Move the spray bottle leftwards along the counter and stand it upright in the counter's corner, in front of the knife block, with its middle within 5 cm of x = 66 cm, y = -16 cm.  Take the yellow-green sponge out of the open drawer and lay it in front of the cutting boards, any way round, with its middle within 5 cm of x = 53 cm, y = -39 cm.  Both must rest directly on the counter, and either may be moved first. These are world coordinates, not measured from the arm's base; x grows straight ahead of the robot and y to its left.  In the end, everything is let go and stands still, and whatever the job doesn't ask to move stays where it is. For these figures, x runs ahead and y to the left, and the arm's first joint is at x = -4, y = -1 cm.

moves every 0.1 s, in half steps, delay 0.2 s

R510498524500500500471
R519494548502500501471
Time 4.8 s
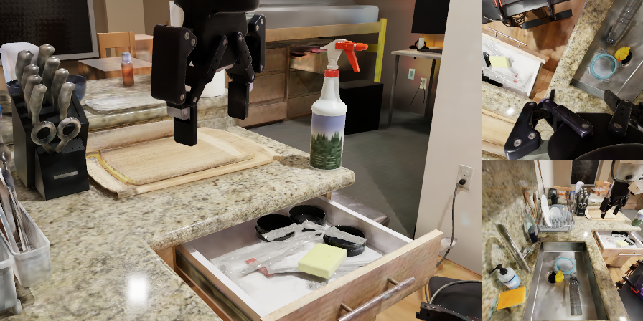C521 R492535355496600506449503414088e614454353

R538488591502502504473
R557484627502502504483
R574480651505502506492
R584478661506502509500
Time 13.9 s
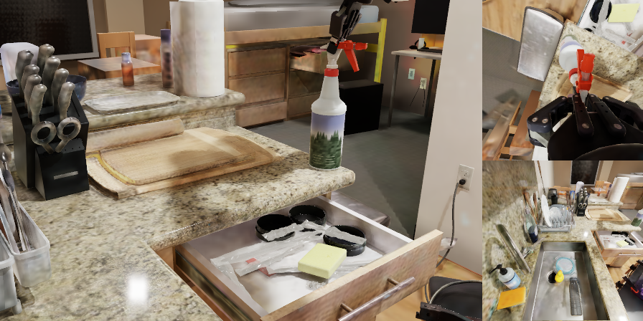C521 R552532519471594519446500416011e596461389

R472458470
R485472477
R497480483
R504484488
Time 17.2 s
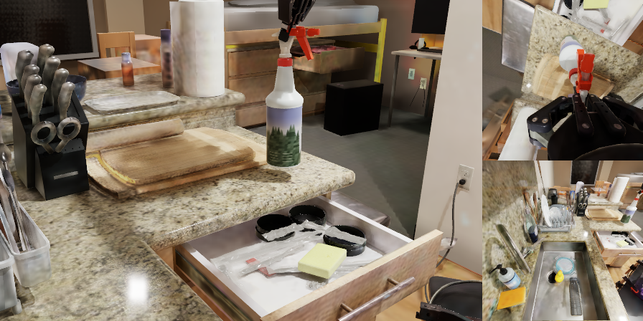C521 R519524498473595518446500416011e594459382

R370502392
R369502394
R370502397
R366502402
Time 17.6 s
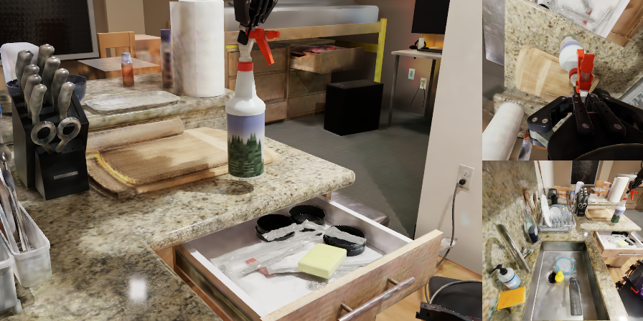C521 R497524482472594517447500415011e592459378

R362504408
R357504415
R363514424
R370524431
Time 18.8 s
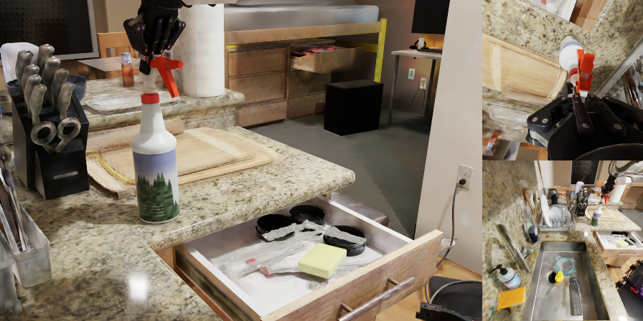C521 R456534452472594517446499416011e575465376

R500506503
R500506503
R500506503
R502506501
R503504500
R504504498
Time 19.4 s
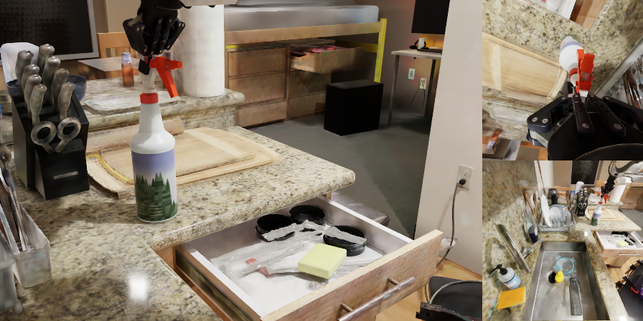C521 R456534453471594518446500416011e575465376

R504504498
R504504498
R504504498
R504504498
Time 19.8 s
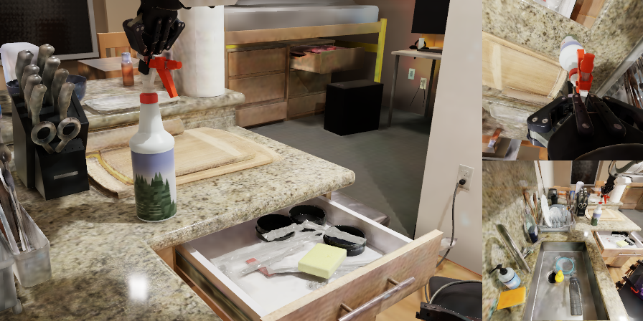C521 R456534453471594519446500416011e575465375

R504504498500498497540
R504504498500498497540
R505504496500500497540
R502500497498500499540
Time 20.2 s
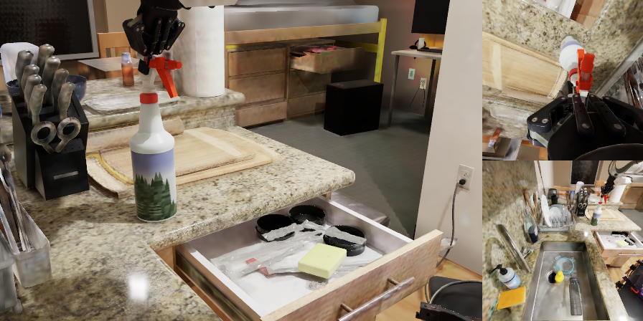C521 R456534453471594519446500416016e575465375

R503486495500500500540
R507474493500500500540
R517448487500500500534
R527426483498500499525
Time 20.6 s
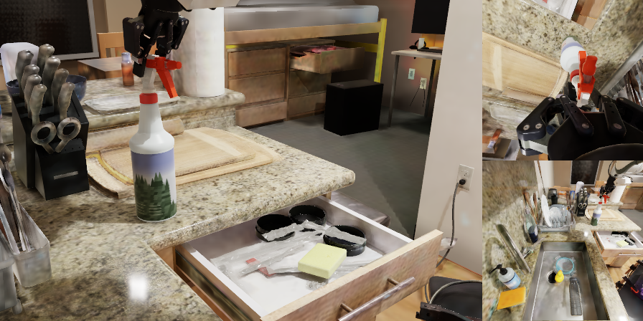C521 R456534453472594519446501416051e576465375

R573422484497500498516
R613428487497502498507
R651460492490516497500
R675490493485528497500
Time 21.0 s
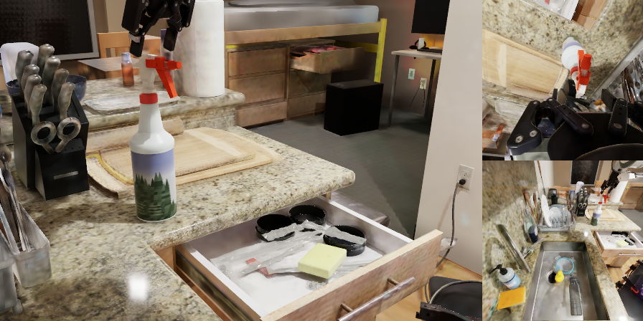C521 R460526452471594520446501416081e581462374

R683526491479542495500
R682550490476552495500
R669574488472562495500
R659588488472568495500
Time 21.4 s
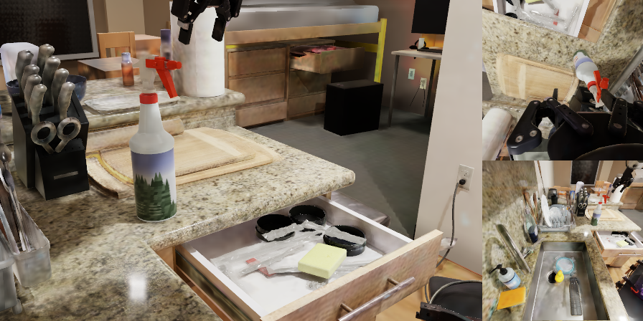C521 R483524455475595519434498425080e596457371

R642602491471572496500
R630612494471576496500
R613620500471580496500
R598624504472582497500
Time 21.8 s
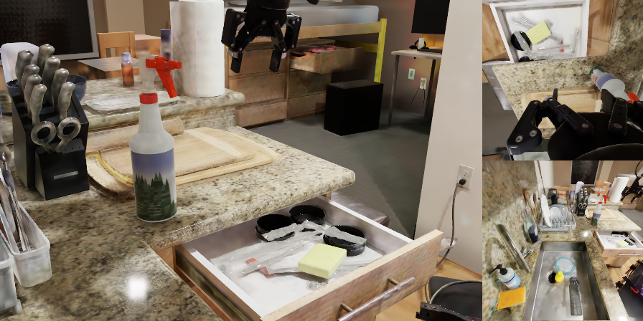C521 R507538454484598512412492453080e606454369

R585628505472584497500
R579632507471584499500
R574638514472582497500
R570642518474578499500
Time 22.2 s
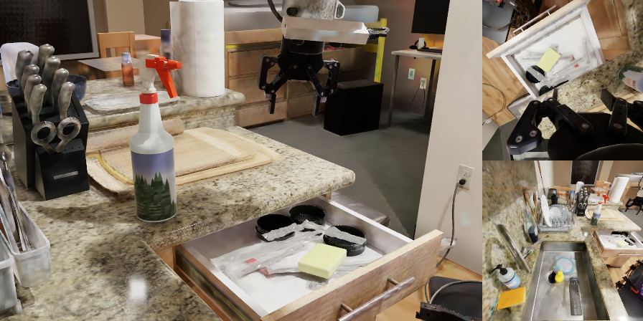C521 R524558453491600502401492492080e608454370

R564646521477574498500
R559650520478568496500
R548650519482558497500
R538650520485550497500
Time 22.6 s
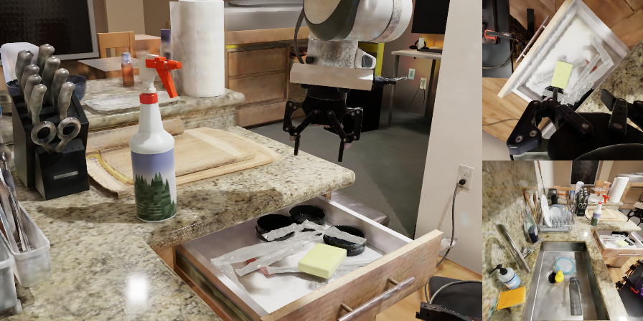C521 R537580453492599491405495531080e602456375

R519630521492534497500
R505612521497520498500
R493570520499508502500
R486536520
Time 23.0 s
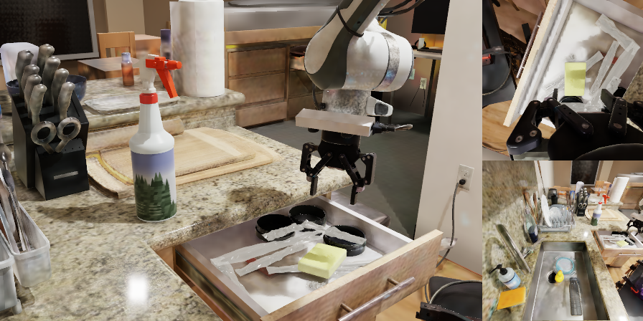C521 R544601452492599485415501552080e591460381

R484510523
R483496524501500506500
R481494526501500506500
R481494523501500506500
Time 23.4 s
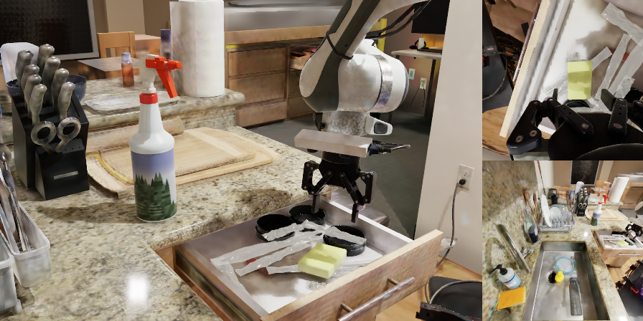C521 R545609452493599485416503555080e586463384

R484498518
R491502513
R497504505
R500506500
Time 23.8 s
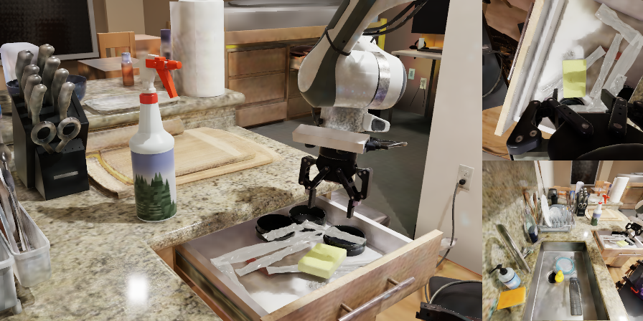C521 R543607455491599486416500555080e586463385

R500504497
R501500496
R500498497
R500496497
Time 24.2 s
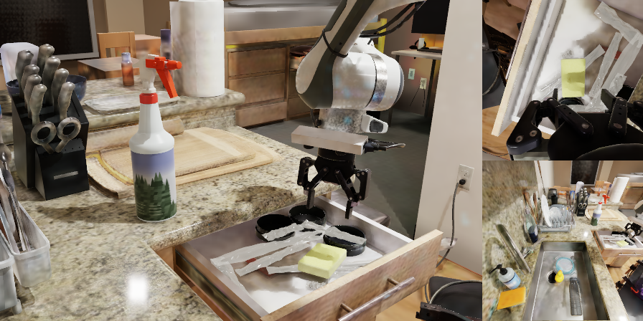C521 R543608455491599486416500555080e585464386

R500496497
R501496496
R501496496
R502496497
R501496498
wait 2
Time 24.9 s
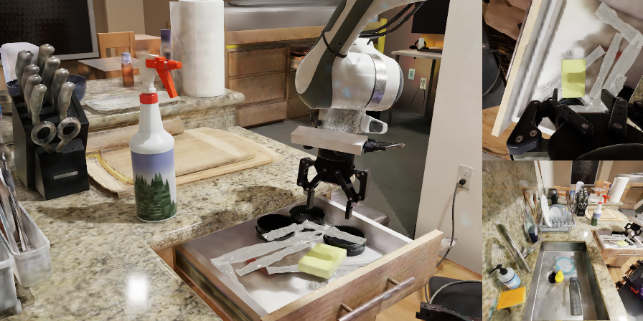C521 R543608455491599485416500555080e584464386

R500520497
R497544493500498500500
R495584489
R495618487501494498500
R496630495504494498500
R499628502505496496500
R499602509505498496500
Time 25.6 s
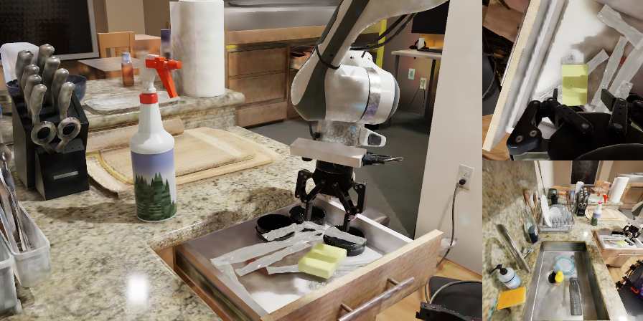C521 R541616452489598483416500554080e580467389

R498580513507498497500
R497562515506498499500
R498554513506498499500
R500540514
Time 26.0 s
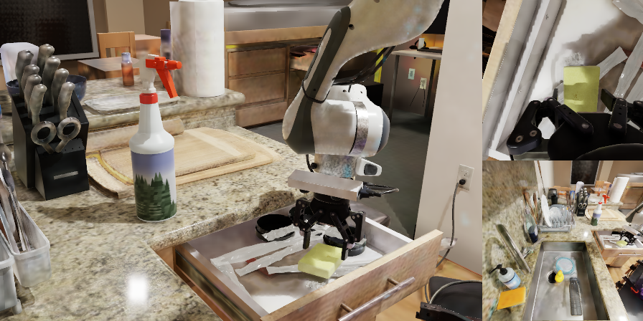C521 R541630450491598483415502553080e573474395

R501530513506500499500
R501522513507500500500
R502516511507500500500
R503514510506500499500
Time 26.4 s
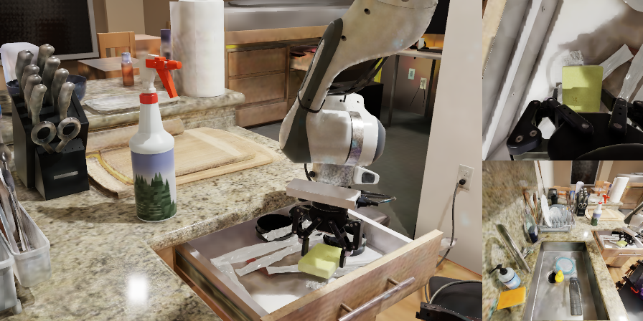C521 R541634450491598482415502552080e571477397

R504514508
R505514506
R504512505
R500506503
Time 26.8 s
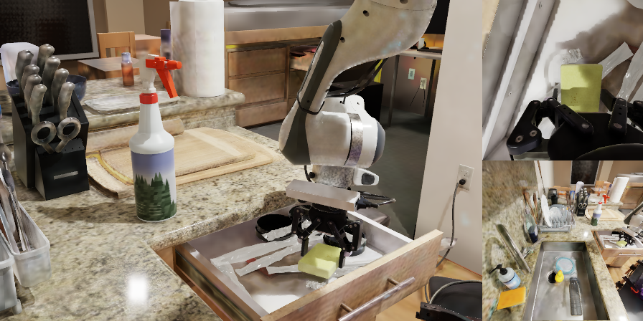C521 R541635451491598484415501553080e570478397

hold
hold
hold
hold
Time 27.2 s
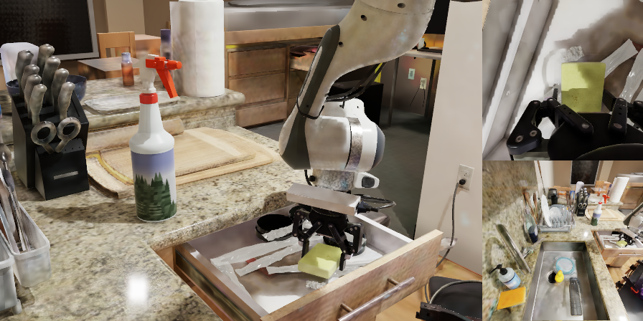C521 R541636452492598485415501553080e570479398

hold
hold
R501498498500500500460
R501498498500500500460
R501498498500500500460
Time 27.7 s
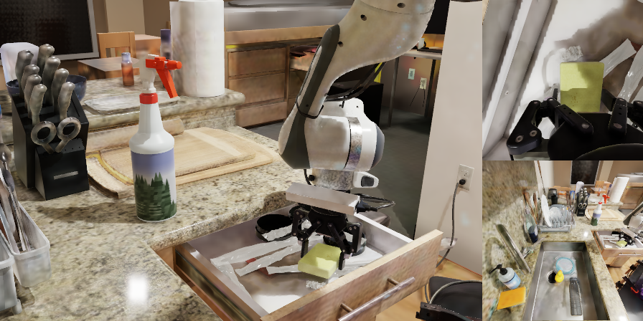C521 R541636452491599485415501552080e570479398

R501498498500500500467
R502498497500500500477
R502500497500500500477
R502500497500500500477
